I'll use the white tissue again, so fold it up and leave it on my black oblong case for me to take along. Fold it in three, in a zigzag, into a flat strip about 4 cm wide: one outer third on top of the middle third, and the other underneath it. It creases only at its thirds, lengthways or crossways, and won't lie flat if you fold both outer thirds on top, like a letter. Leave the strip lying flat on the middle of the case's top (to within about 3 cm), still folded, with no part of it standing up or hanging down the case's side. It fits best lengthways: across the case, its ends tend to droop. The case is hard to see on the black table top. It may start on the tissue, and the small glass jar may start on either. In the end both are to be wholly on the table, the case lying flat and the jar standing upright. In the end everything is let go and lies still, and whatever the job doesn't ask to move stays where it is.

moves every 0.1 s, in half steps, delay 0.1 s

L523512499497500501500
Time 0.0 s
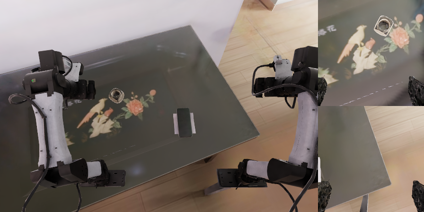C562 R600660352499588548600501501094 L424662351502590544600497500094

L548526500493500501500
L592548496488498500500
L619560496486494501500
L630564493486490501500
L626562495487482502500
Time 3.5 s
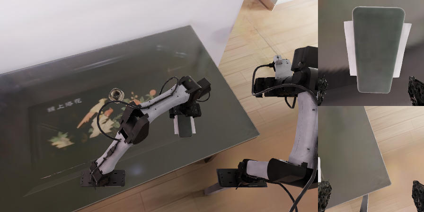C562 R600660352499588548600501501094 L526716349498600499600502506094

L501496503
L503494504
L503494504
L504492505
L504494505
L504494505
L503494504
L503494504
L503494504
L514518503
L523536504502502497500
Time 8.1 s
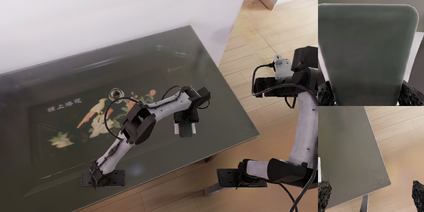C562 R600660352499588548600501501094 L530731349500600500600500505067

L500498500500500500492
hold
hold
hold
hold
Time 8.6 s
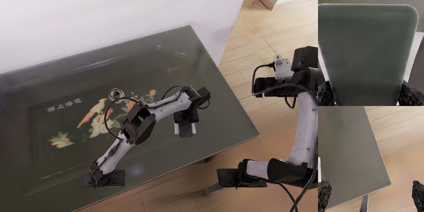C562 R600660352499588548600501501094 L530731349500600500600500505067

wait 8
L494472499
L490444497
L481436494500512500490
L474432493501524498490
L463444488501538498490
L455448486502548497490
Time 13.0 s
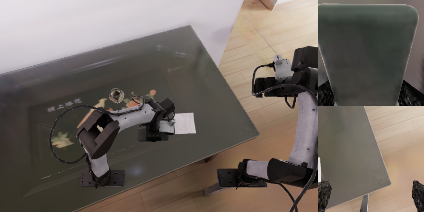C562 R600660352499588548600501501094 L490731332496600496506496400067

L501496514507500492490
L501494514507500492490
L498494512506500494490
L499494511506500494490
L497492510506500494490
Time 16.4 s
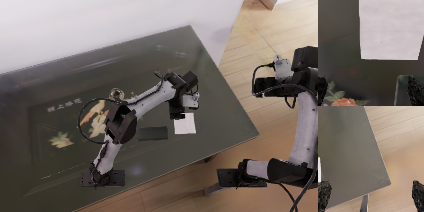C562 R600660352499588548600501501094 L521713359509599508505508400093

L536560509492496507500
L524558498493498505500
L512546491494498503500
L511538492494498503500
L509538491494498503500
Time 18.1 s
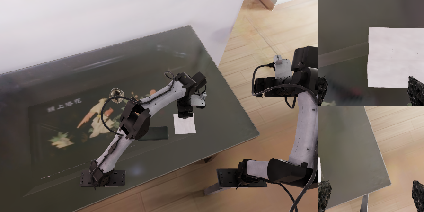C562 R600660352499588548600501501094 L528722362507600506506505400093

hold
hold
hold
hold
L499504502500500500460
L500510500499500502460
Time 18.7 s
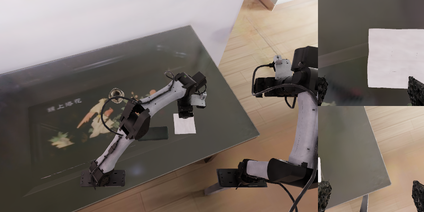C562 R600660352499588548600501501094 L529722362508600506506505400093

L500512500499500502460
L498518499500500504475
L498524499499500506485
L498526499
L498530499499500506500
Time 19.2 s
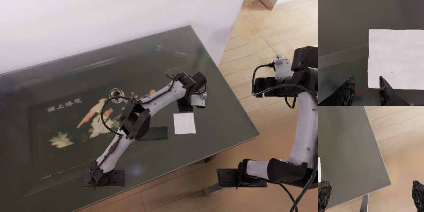C562 R600660352499588548600501501094 L529723362508600505506505400030

L498530499499500506500
L500526500499500506500
L498530499498500508500
L498532499498500508500
L497526498499500506500
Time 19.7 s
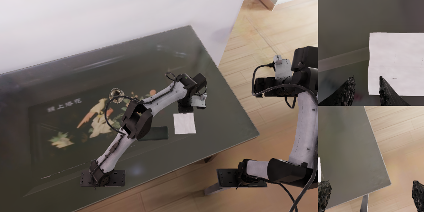C562 R600660352499588548600501501094 L530726363507600505506504400030

L497526498
L497526498
L496528495
L492534493498500508500
L489540491498500508500
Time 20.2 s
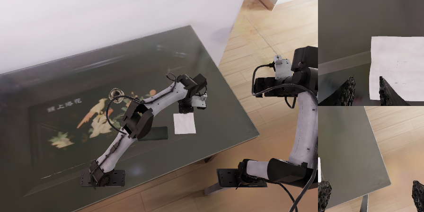C562 R600660352499588548600501501094 L530727363507600505506505400030

L489540491498500508500
L487544490497500510500
L491538492498500508500
L491538492498500508500
L489544491498500508500
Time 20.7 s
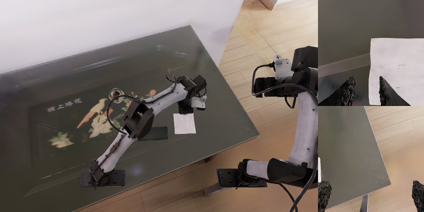C562 R600660352499588548600501501094 L530730363507600505506505400030

L487546490497500510500
L487544490497500510500
L489542491498500508500
L487544490498500508500
L485542489498500508500
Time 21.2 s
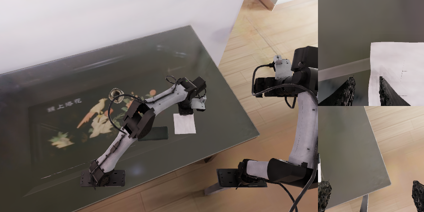C562 R600660352499588548600501501094 L531733363507600505506505400030

L500500500500500500500
hold
L500498500
hold
hold
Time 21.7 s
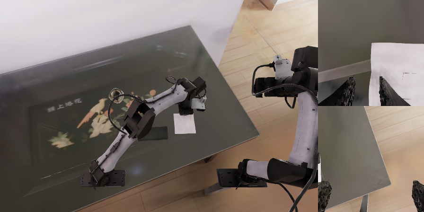C562 R600660352499588548600501501094 L531733364508600505506505400030

L497506498
L496508495
L496508495
L496508495
L497506498499500502469
L497506498499500502469
L495508497499500502488
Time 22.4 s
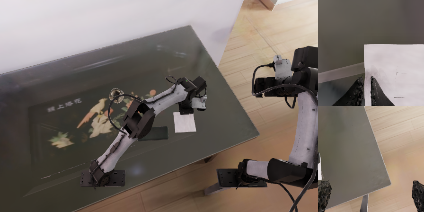C562 R600660352499588548600501501094 L531732364509599506506506400012

L497506498499500502492
L497506496499500502492
L498502499500500500492
hold
hold
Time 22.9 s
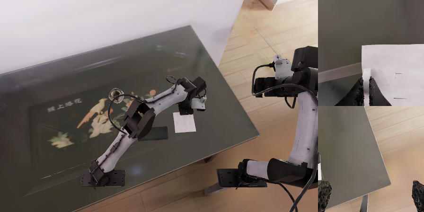C562 R600660352499588548600501501094 L531733364508600505506505400008

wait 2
L491484491500500504492
L486468481499500506492
L488446477
L489422471
L489402462501500503492
L495380460506500497492
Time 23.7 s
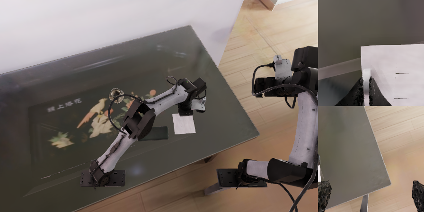C562 R600660352499588548600501501094 L530732361505600503506503400008

L497372457508500493492
L497372452508498493492
L492394445
L486418439
L484434438499498506492
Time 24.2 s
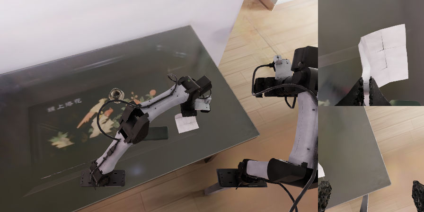C562 R600660352499588548600501501094 L533716353510599506505506400008

L482442437498498508492
L483448440499498511492
L482454442500496509492
L482462446501496507492
L482472451503496504492
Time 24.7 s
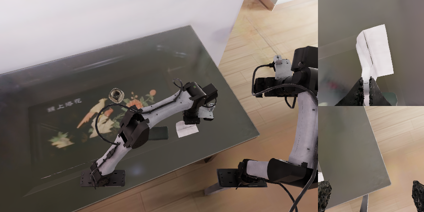C562 R600660352499588548600501501094 L533714342504600502504502400008

L481482460506496501492
L490490469508498498492
L499500481510498494492
L509504491511498492492
L511504501512498491492
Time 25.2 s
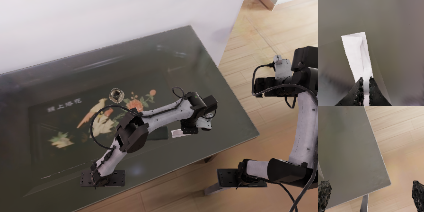C562 R600660352499588548600501501094 L529720332499600498505498400008

L513500510513498489492
L513502518513498489492
L512500523513498489492
L511502522512498491492
L508502523508498493492
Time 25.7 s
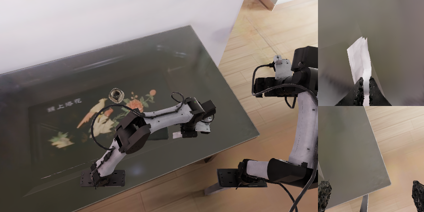C562 R600660352499588548600501501094 L530725332500600500505500400008

L504508521507498495492
L504514521506500497492
L504516518505500496492
L503518515
L501514519
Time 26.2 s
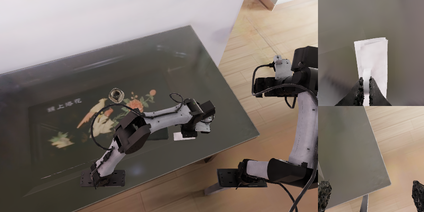C562 R600660352499588548600501501094 L531727333503600503505503400008

L502514522
L498516520
L498514515
L498508512
L499504511
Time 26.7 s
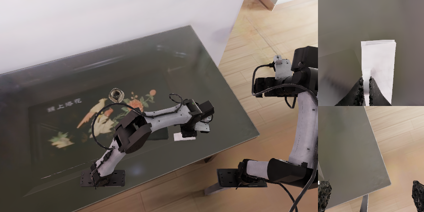C562 R600660352499588548600501501094 L531729334504600503506503400008

L499504511
L499504511
L499504511
L498502508
L502498505
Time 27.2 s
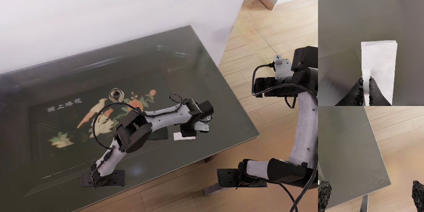C562 R600660352499588548600501501094 L531730335504600503505503400008

L503494502
L503496502
L503496502
L503496502
L503496502
L503496502
L503496502
L503496502
L502496501
hold
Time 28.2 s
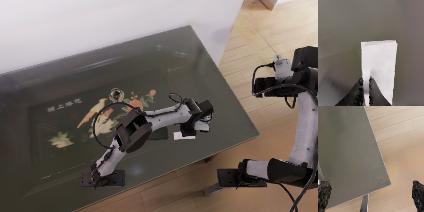C562 R600660352499588548600501501094 L531730336504600503505503400008

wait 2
L500490500502500501540
L500480500502500501540
L497472496497500505540
L492466489494500510516
L485470473491500516509
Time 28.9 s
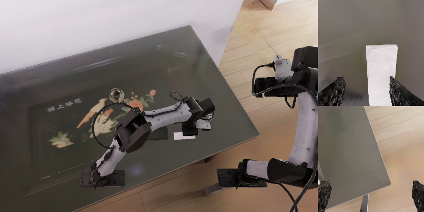C562 R600660352499588548600501501094 L533727337506600505505504400052

L478478458487500520500
L472492459487498520500
L475500463488498516500
L478506469490498513500
L481506476491498511500
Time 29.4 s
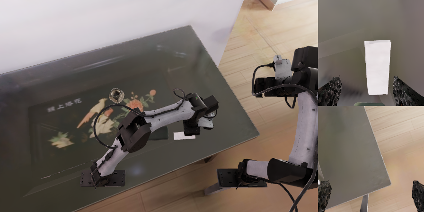C562 R600660352499588548600501501094 L533722336503600503505503400061

L485506478492498509500
L485506478492498509500
L488504480494498506500
L494502485
L496500491
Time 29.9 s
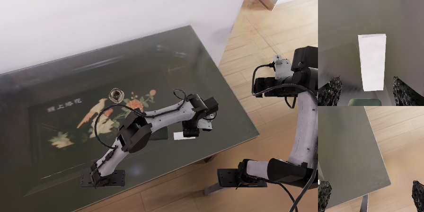C562 R600660352499588548600501501094 L531722334499600501506501400061

L496500495
hold
hold
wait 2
L498520499500498500500
L497534498500494500500
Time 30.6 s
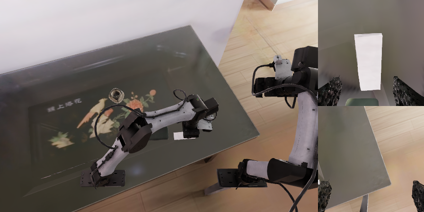C562 R600660352499588548600501501094 L531723333498600499506499400061

L500542500501492498500
L514526508504494493500
L522520510506494490500
L524520511506494490500
L517524510505494491500
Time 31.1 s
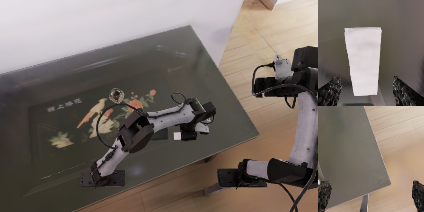C562 R600660352499588548600501501094 L528728331495600497509498400061

L517522510504496493500
L518522508504496493500
L518524508504496493500
L517528507504496493500
L515524506503496495500
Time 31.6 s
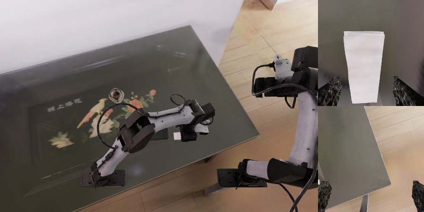C562 R600660352499588548600501501094 L529731331496600498512498401061

L516518509504498493500
L516514509504498493500
L517512507503500495500
L516510509503500495500
L516508509503500495500
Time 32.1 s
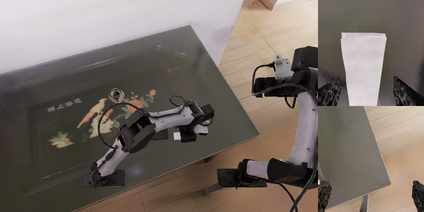C562 R600660352499588548600501501094 L528733331496600498513499401061

L514506508503500495500
L512504507
L507502504
L503500502
hold
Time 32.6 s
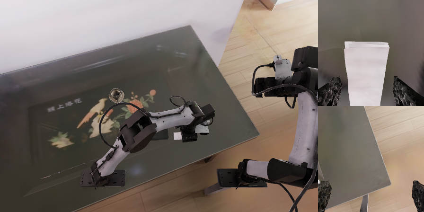C562 R600660352499588548600501501094 L530734332498600499513499401061

hold
L503500502501500498469
L503500502501500498469
L502500501500500500483
L498500499499500502494
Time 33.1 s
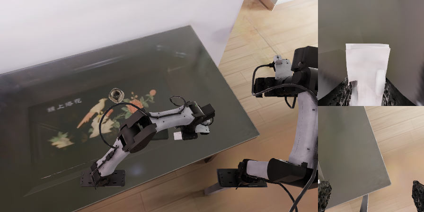C562 R600660352499588548600501501094 L531734332499600499514500401037

L498500499499500502494
L498500499499500502494
L498500499499500502504
hold
hold
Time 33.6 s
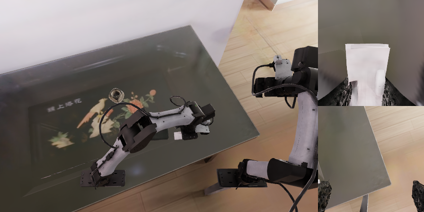C562 R600660352499588548600501501094 L531734332499600500514500401036

hold
L497500498
L497500498
L497500498
L497500498
L497500498
L497500498
L497500498
L497500498
L497500498
L497500498
L497500498
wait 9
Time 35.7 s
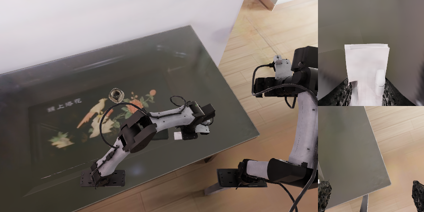C562 R600660352499588548600501501094 L530734332498600499514499401036

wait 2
L500488500
L500476500
L498444499
L503414502
L507386504504500493500
L503372504504500493500
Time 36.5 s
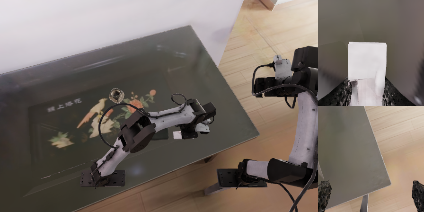C562 R600660352499588548600501501094 L530729332495600498514498401036

L483374497503500495500
L465376492503502495500
L418402482503504495500
L385416479505506491500
L361438475505510491500
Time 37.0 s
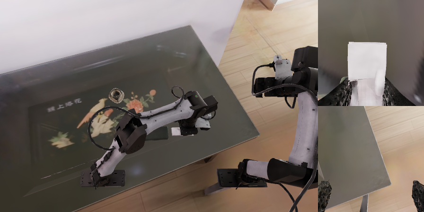C562 R600660352499588548600501501094 L523714329493600496513497401036

L368452490509510484500
L401472502511510481500
L426484505511512481500
L461488513513512480500
L480490516512510482500
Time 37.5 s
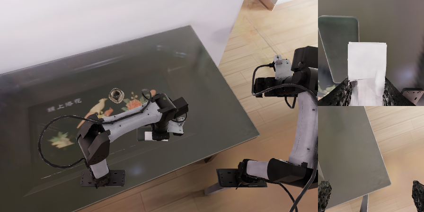C562 R600660352499588548600501501094 L495708322490599494510495401036

L500488521512508482500
L509486521512504482500
L513484521512504484500
L512484520512502484500
L512482520512502484500
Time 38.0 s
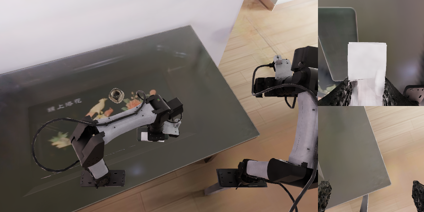C562 R600660352499588548600501501094 L493709321491599494506495400036

L512482520512500484500
L512484516511500485500
L509492509508502491500
L506500506
L503504504
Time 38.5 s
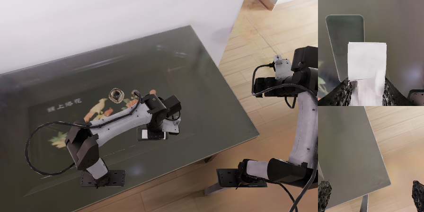C562 R600660352499588548600501501094 L494706324498600499506499400036

hold
hold
hold
hold
L493512508
L490522517
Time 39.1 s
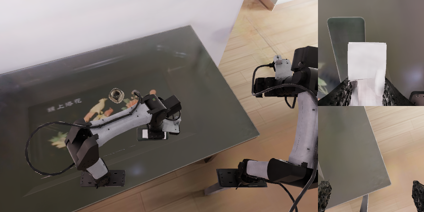C562 R600660352499588548600501501094 L494707324499600500505500400036

L483540534
L482554545
L485564547
L489568544
L500564530
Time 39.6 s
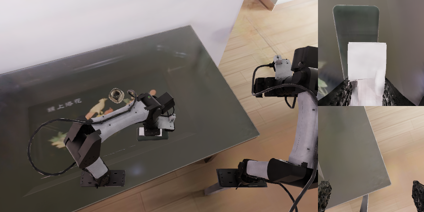C562 R600660352499588548600501501094 L489714330499600499507499400036

L505556519
L508546511
L507540508
L506532506
L504526505
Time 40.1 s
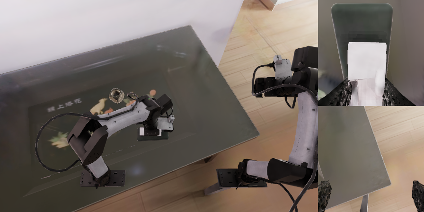C562 R600660352499588548600501501094 L489722332500600500506500400036

L503520504
L499518502
L497518501497500505500
L498516499497500505500
L498516499497500505500
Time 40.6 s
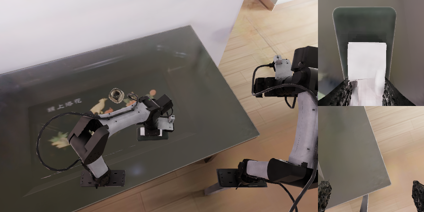C562 R600660352499588548600501501094 L490723333501600501505501400036

L498516499497500505500
L498512499
L497506501
hold
hold
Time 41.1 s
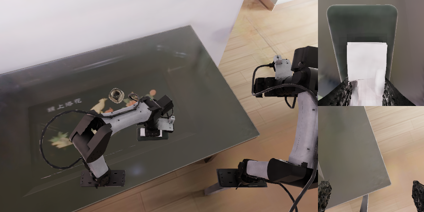C562 R600660352499588548600501501094 L490725333499600499505499400036

hold
L499500502501500503518
L499500502501500503518
L500500500500500500512
hold
hold
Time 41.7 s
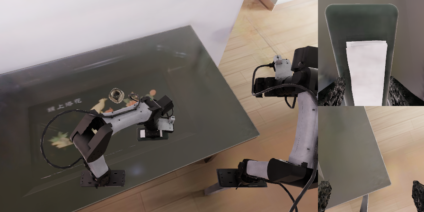C562 R600660352499588548600501501094 L490725333499600499505499400053

hold
L502488501
L502478501
L503442502
L504406500
L507384499
L503378490
L494402483497498505500
